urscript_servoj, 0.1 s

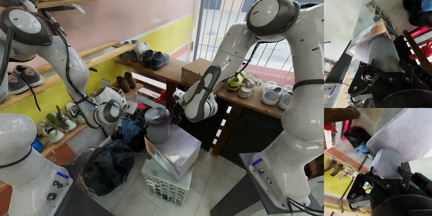R joints 10 44 29 -141 -1 206 -69, 374 -69 -43, 18 49 -85, -97 -7 -24, 88. L joints 7 51 -43 -145 -7 207 64, 353 84 -45, 12 -55 -82, 97 22 -1, 88. Camera -235 0 624, 73 -3 -69, -6 -100 -2
servoj([0.1829, 0.7639, 0.5144, -2.4643, -0.0235, 3.5938, -1.2055]) # right
rq_move(1) # right
servoj([0.1137, 0.8895, -0.7575, -2.5245, -0.1202, 3.6050, 1.1173]) # left
rq_move(1) # left

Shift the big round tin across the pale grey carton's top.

servoj([0.2345, 0.7621, 0.4982, -2.4300, 0.0211, 3.5661, -1.1999]) # right
rq_move(0) # right
servoj([0.0905, 0.8959, -0.7574, -2.5004, -0.1370, 3.5995, 1.1112]) # left
rq_move(0) # left
